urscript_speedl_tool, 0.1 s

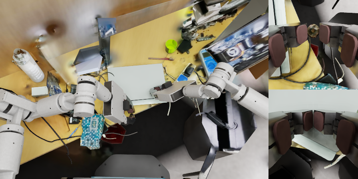R 107 1201 472, -41 84 35, 85 21 49, 17. L -13 1162 318, 34 94 -1, 0 -1 -100, 25. Camera 1241, 0 93 37, 100 0 0

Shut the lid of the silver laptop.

speedl(in_tool([-0.009, 0.005, 0.021, 0.00, 0.00, 0.00]), a=5) # right
rq_move(213) # right
speedl(in_tool([0.000, 0.000, 0.000, 0.00, 0.00, 0.00]), a=5) # left
rq_move(194) # left
